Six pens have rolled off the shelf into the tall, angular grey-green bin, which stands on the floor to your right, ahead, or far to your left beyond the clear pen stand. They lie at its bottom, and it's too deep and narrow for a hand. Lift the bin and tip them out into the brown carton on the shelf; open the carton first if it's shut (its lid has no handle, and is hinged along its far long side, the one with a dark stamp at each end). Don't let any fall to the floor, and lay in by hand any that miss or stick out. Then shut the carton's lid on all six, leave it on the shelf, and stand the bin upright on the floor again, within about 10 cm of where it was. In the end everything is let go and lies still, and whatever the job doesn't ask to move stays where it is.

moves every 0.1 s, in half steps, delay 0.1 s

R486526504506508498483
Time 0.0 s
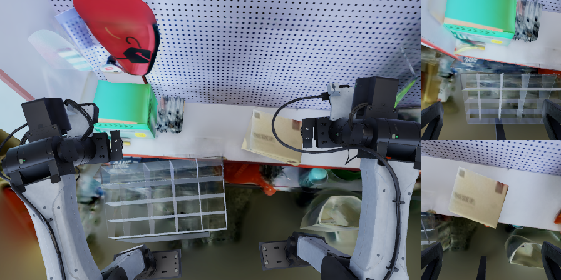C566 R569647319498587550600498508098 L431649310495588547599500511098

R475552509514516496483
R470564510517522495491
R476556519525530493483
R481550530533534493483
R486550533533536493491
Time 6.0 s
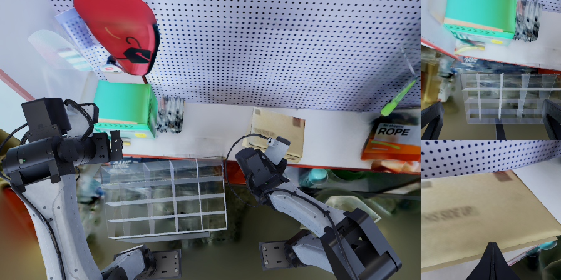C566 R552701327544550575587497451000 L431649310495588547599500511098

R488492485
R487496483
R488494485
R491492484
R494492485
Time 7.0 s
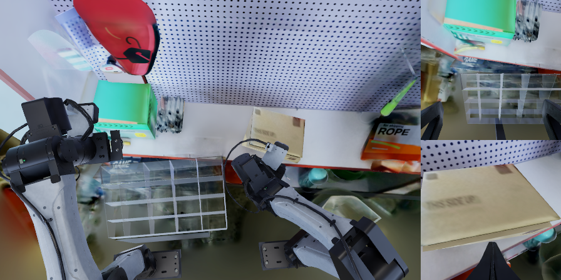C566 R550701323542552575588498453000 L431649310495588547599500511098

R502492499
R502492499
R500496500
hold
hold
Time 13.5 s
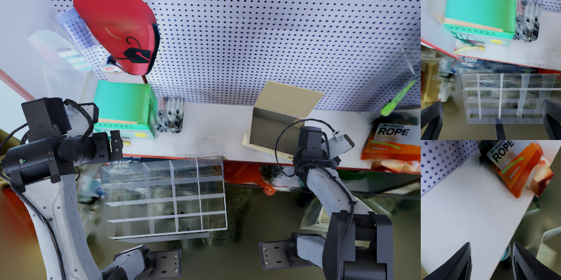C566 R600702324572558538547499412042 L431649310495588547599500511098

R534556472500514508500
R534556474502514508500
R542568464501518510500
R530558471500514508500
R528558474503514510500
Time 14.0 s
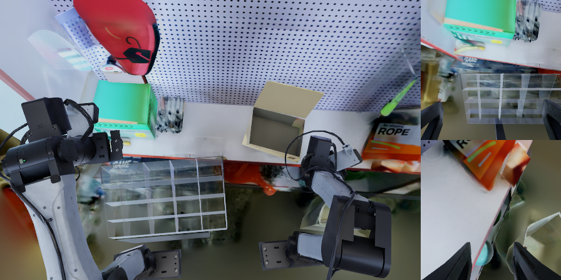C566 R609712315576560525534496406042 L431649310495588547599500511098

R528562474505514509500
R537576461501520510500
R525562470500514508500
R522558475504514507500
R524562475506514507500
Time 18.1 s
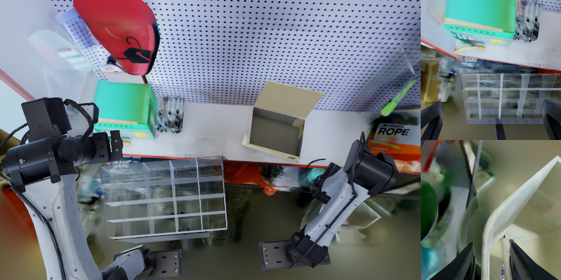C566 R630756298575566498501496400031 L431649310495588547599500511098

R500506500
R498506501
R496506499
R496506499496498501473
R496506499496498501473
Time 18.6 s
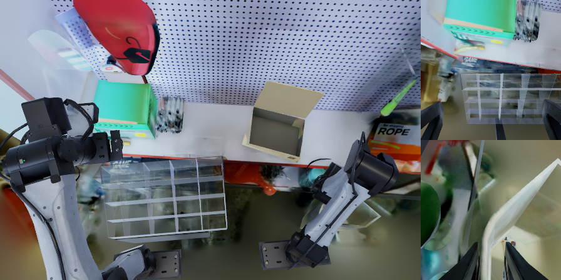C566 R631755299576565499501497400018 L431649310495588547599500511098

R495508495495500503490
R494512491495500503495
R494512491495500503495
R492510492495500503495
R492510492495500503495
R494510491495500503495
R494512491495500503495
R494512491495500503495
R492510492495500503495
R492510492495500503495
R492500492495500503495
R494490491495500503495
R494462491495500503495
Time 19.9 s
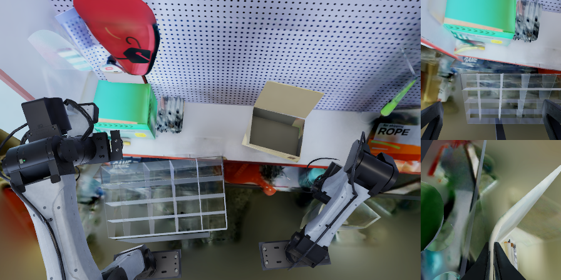C566 R631755299576565500502497400005 L431649310495588547599500511098

R494434491495500503495
R496406493
R506386500498504494496
R511410501500504492496
R507446496498504492496
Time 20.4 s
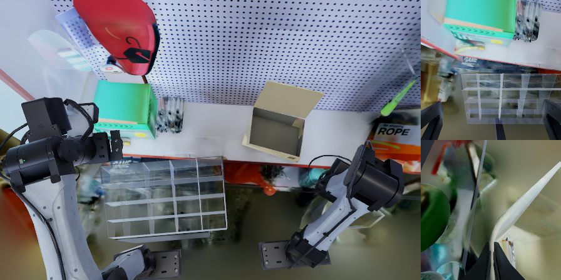C566 R629744299573568500503497400004 L431649310495588547599500511098

R503478489495504495496
R503484487493504496496
R507480494496504493496
R510476497500504492496
R513476501501504489496
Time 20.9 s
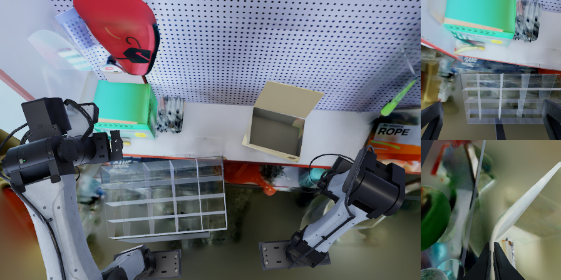C566 R628742298572570499503494400004 L431649310495588547599500511098

R513474501501504489496
R513478501501504489496
R510484499500504492496
R506492498
R502496499
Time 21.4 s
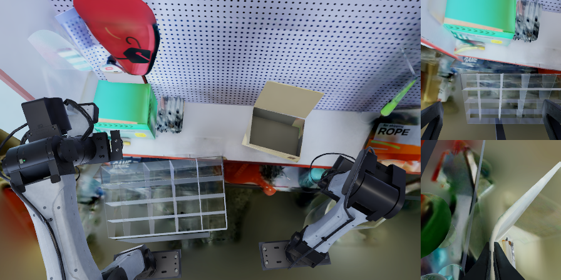C566 R630740298574567497502495400004 L431649310495588547599500511098

hold
hold
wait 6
R491466506506496513496
R480432510509492527496
R458398513513486540496
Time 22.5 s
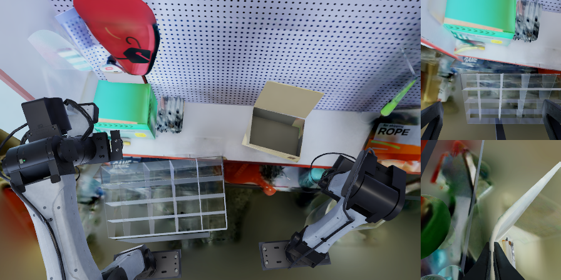C566 R630736298574567498502495400004 L431649310495588547599500511098

R440392514514482552496
R417404506509480564496
R395420495503476572496
R380428487499476575496
R374426484501476574496
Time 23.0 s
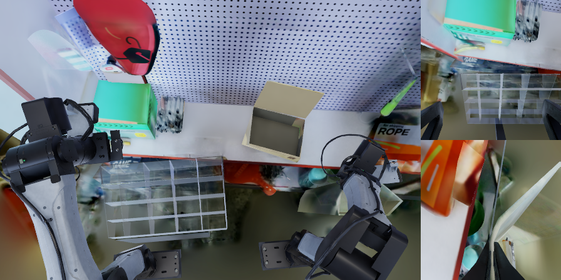C566 R623706304561578517511512401004 L431649310495588547599500511098

R370418487505478573496
R369410492508478570496
R364406495510478570496
R363404497512480569496
R355402501515480571496
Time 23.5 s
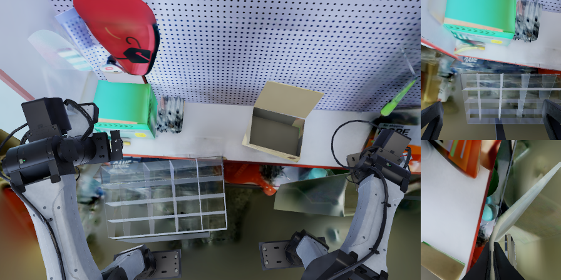C566 R607684303534590528518523404004 L431649310495588547599500511098

R352400504515480571496
R351398509515480573496
R348396512516480574496
R344402521512482577496
R340408528509482580496
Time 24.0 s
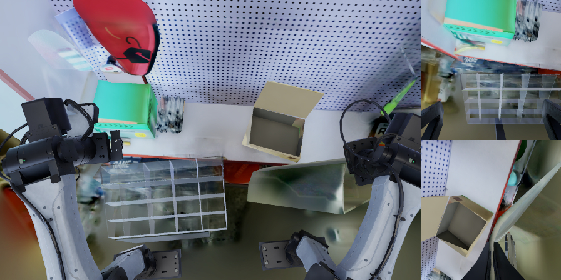C566 R588660306509591541522539410004 L431649310495588547599500511098

R351432538504484576496
R364450541501488572496
R375462544497490567496
R400472535497494559496
R405480546498494554496
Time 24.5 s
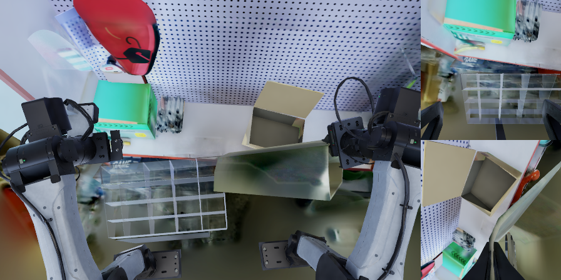C566 R570649313483588544521547414004 L431649310495588547599500511098

R406488558497496551496
R400490576499494550496
R413488569500496548496
R420492571504498545496
R418494574503498543496
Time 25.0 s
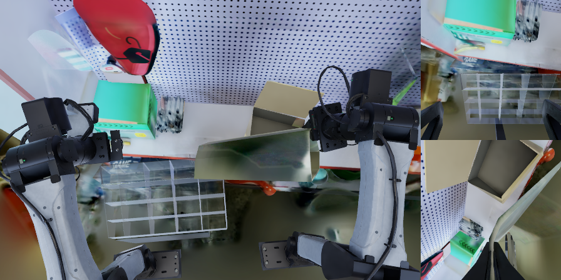C566 R559650323473587542518547414004 L431649310495588547599500511098

R410500582503496543496
R420502571500496539496
R422504573502496539496
R420506573504496538496
R415510577504496536496
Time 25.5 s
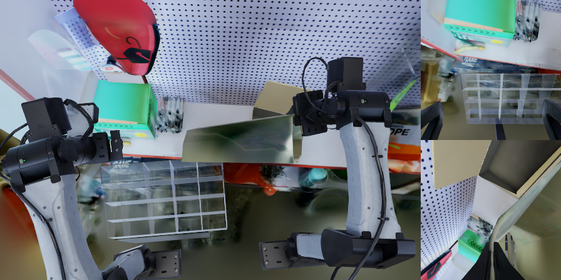C566 R551654335469584543515550414004 L431649310495588547599500511098

R423512566501496535496
R431514560499498533496
R437512552498498532496
R440512547498496532496
R442510540498496530496
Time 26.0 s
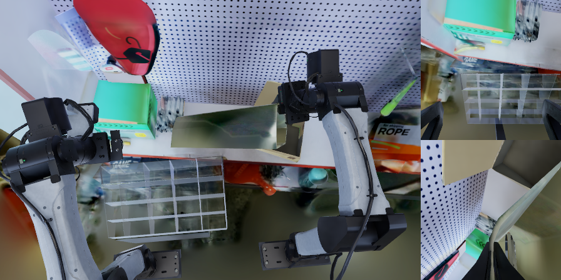C566 R544658345465582545513552416004 L431649310495588547599500511098

R447506535500496529496
R450502528500496529496
R451502526498494530496
R450506524497494528496
R450508524495494528496
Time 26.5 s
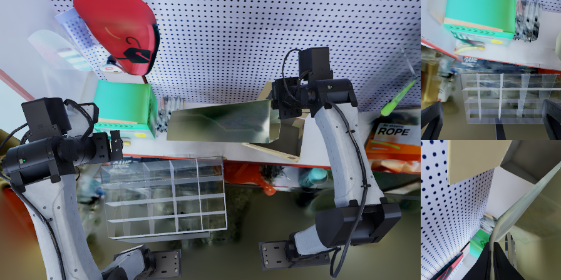C566 R541660350465581547511554416004 L431649310495588547599500511098

R450506524497494528496
R453502519497494528496
R459500515497494528496
R459500511495492526496
R461500508495492526496
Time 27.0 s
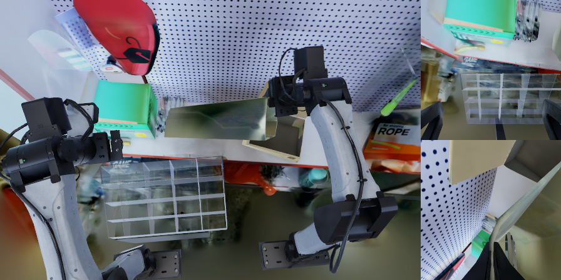C566 R539661352464580548510555417004 L431649310495588547599500511098

R462500506495492526496
R462498506495492526496
R462494504497492526496
R463490502496490524496
R466486497499490521496
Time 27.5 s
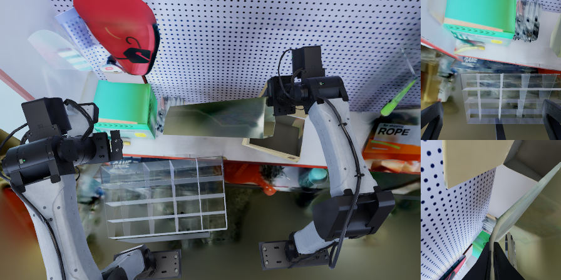C566 R538663354463580547508553415004 L431649310495588547599500511098

R471482493501490518496
R476480494502492516496
R482484494501492512496
R488488495502494508496
R495490495
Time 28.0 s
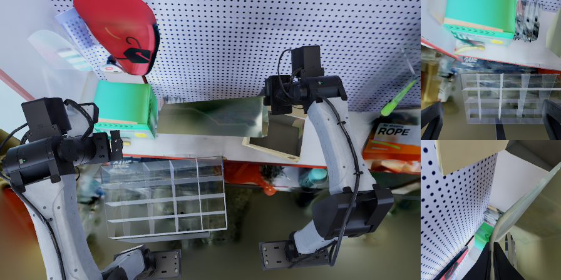C566 R535662354455577545507553415004 L431649310495588547599500511098

R497492497
R501494498
R502494499
R502494499
R501494498
R502494499
R502496499
R502496499
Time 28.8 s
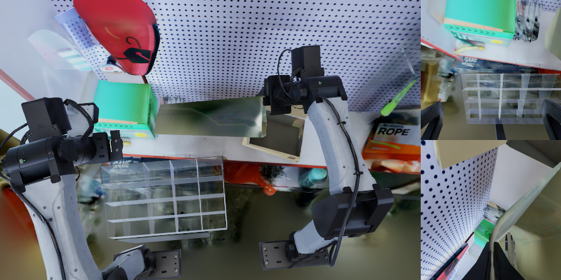C566 R534662354453577544507553415004 L431649310495588547599500511098

R501496498
R501496498
R501496498
hold
hold
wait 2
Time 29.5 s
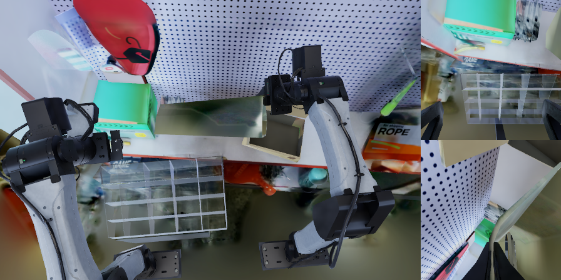C566 R534661353453576545507554416004 L431649310495588547599500511098

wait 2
R515524500499500513496
R527542501501500527496
R536560495504500538496
R537562492508498545496
R526542497512494546496
R515520500515490548496
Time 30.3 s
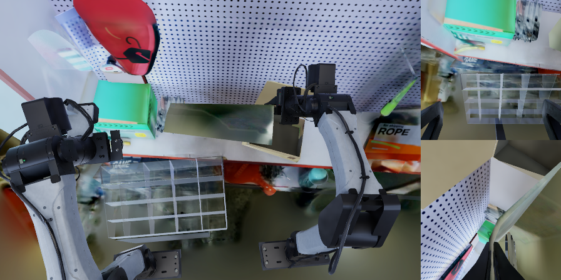C566 R543672351445570547495553415004 L431649310495588547599500511098

R507502502516488545496
R503500497513488542496
R500502492508488537496
R499504488504490532496
R499508488500490531496
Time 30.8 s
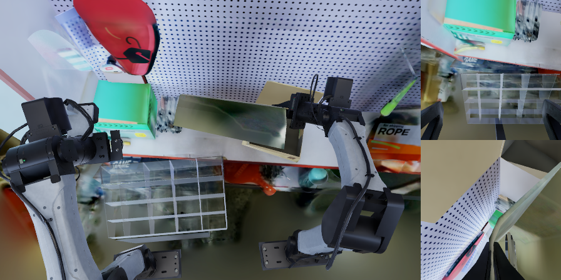C566 R548673353433553552485559421004 L431649310495588547599500511098

R500512485498492530496
R502514485496492530496
R504518484492492531496
R504522484490492532496
R505526486490494532496
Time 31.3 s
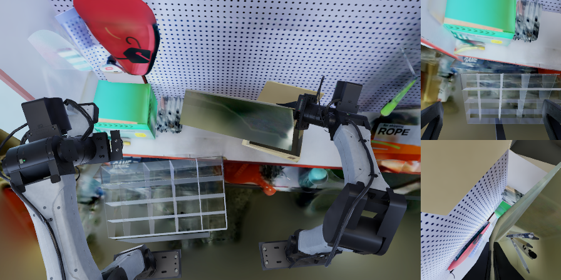C566 R551671352427543554480562424004 L431649310495588547599500511098

R504534484488494534496
R502536485487492535496
R505534486487492535496
R505534488487492535496
R507534486486494533496
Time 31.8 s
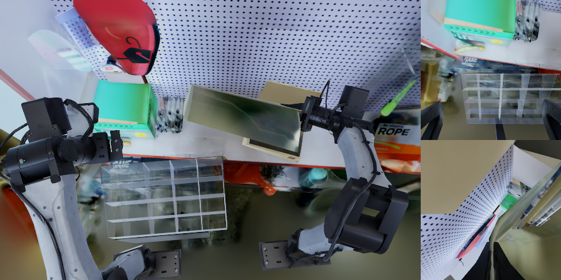C566 R554672352423533554474562426004 L431649310495588547599500511098

R507536486486494533496
R507536486486494533496
R508538485486494533496
R508540485484494533496
R508540485486494533496
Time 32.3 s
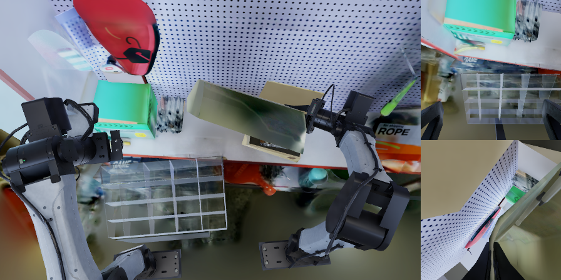C566 R557672352419523554468560427004 L431649310495588547599500511098

R508540485486494533496
R509540487486494533496
R505538488484494527496
R501536489483494521496
R499534490484494517496
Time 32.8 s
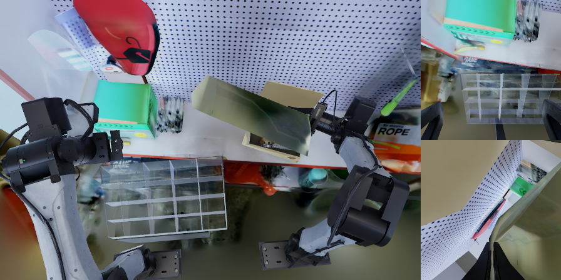C566 R559673351417513554462557427004 L431649310495588547599500511098

R499536490481496515496
R499540490481498513496
R500542492478498512496
R500540492480500510496
R500528494486500508496
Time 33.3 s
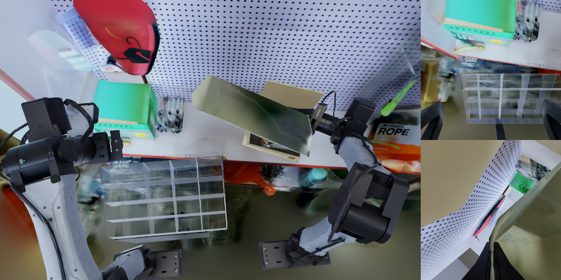C566 R559675351415511552461553425004 L431649310495588547599500511098

R498514494493500504496
R499504496
hold
hold
hold
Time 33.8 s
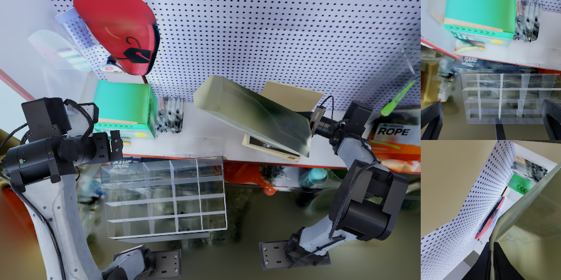C566 R559678350415511551460548422004 L431649310495588547599500511098

hold
R480490503500500494496
R462480506499500488496
R449472510500502484496
R441460512503506479496
R447444520506510467496
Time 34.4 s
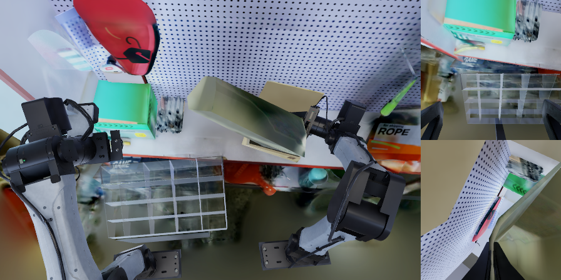C566 R554678350414514549462546420004 L431649310495588547599500511098

R453440527504514460496
R466440528501514448496
R477444521501512442496
R483456505497510436496
R483470492495508435496
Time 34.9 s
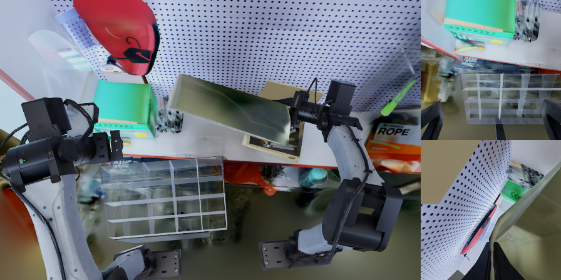C566 R544667354419533549473554420004 L431649310495588547599500511098

R477482492493506434496
R476486496494506433496
R481486497496506433496
R487490499498506432496
R516486481498508438496
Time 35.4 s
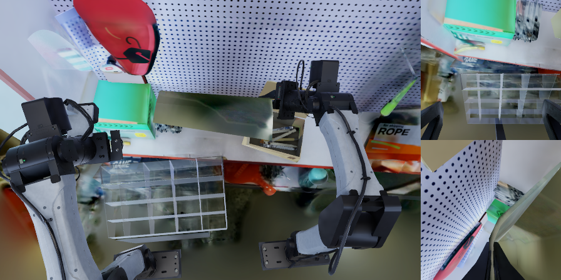C566 R535662353435560546493556417004 L431649310495588547599500511098

R540480464498508445496
R563470448497508459496
R573456439502506468496
R573442431506506476496
R556440446511504478496
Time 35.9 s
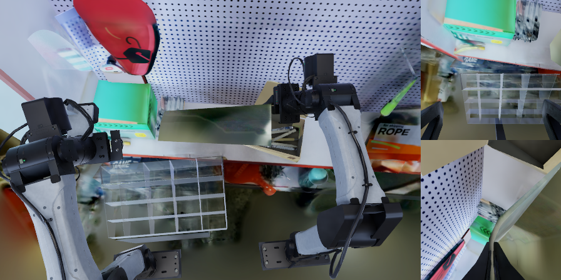C566 R540661345451577540504548413004 L431649310495588547599500511098

R549440443511502480496
R550446441509500481496
R562450432507502480496
R551456445507502481496
R550458441509500479496
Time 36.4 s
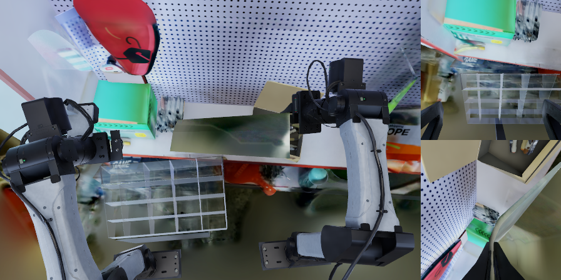C566 R549654334456580541504547412004 L431649310495588547599500511098

R551462437507500480496
R563464427504502478496
R550466441506502478496
R552476438505500474496 L524504519503508497488
R557488435502502470496 L546510539509516494488
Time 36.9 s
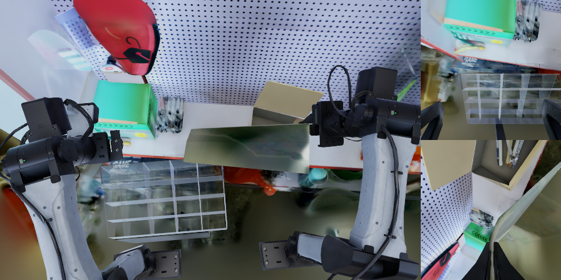C566 R558649324462582542505547412004 L431649310495588548599500510096

R572494429499504467496 L565514557512522491493
R561498442500504471496 L550514549510516491500
R560516447496502468496 L551512552512516491487
R564534452491504465496 L557512557514518490487
R577548448487506460496 L571516564513522488493
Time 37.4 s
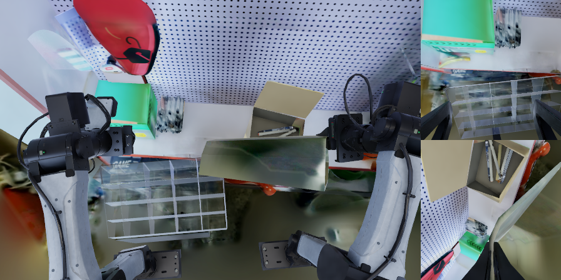C566 R568649314472586543506546412004 L441651317504585552600497498077

R564536460493504465496 L554512554512516491500
R563540466494504462496 L554512554512516491487
R567546474494504460496 L559510557514518490487
R578558473491506457496 L573514563515522488493
R569542479494504462496 L557512551511518489500
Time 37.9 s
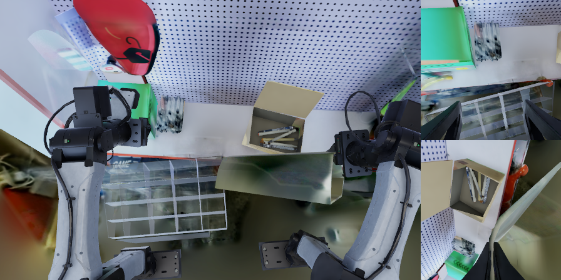C566 R577659307485592537507539408004 L453653326515581556598493484062

R571544485494502460496 L557512551513516488488
R573548485495502460496 L562510554516518490488
R578560481491504457496 L576514560516522490493
R568544484492502463496 L562512552512518491500
R571540487494502460496 L562512552513518488487
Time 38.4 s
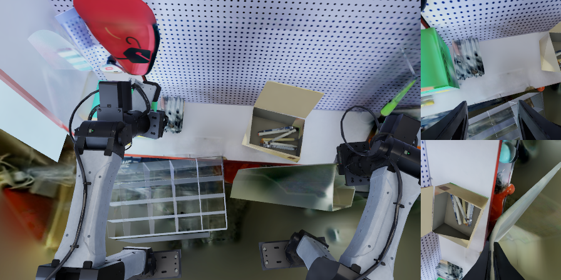C566 R586671304497595532508532406004 L465657335526577559595490471050

R575546488493502458496 L565510551515518488487
R581560485490504455496 L579514555517522487493
R569542486492504461496 L564512547514518490500
R572538491493504458496 L562512547514518490487
R577540492492504456496 L567508550516520490487
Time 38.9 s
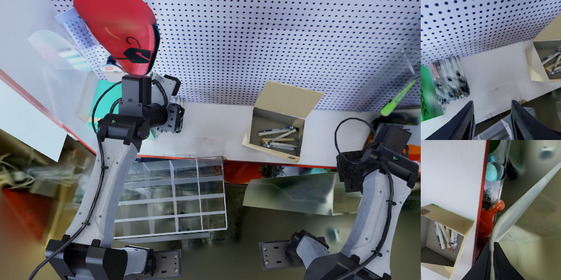C566 R594684302509596527509526404004 L476660343536571560591488460034

R584556488490504455496 L581512555517524487493
R573540487489504459496 L565512543514520490500
R577538492491504457496 L565510543516520490488
R579544495490504455496 L570506543518520489488
R587560491486506454496 L584512550520524489493
